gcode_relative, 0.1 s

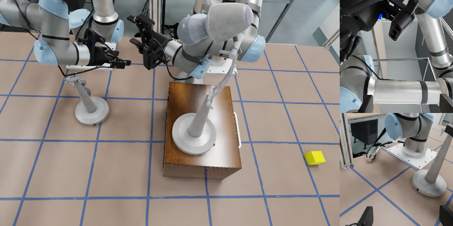R 257 -124 229, -51 68 -53, 74 66 14, 88. L 256 -84 375, -59 -81 1, -1 2 100, 87. Camera 869 26 825, -50 6 -87, 1 100 7

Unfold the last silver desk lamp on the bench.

T1 G91 G1 X0.2 Y-2.0 Z0.2 A0.0 B0.0 C0.0 S87.8
T2 G91 G1 X0.6 Y-1.9 Z-0.5 A0.0 B0.3 C0.6 S88.2
